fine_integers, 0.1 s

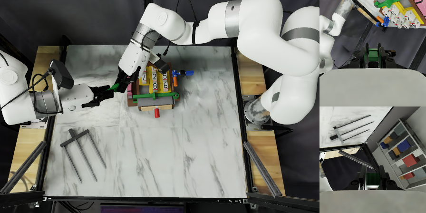R -2 82 299, -72 48 -50, -69 -55 47, 20. L -24 119 310, 40 -84 -38, 70 54 -47, 24. Camera -317 -66 991, 33 1 -94, 1 -100 0
-208,8204,29868,-22729,14866,15682,1959,-2450,11865,30984,6205,20279,-10524,2449

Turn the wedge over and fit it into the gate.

-206,8205,29861,-22748,14856,15681,0,-2587,12166,31046,6208,20287,-10508,2753
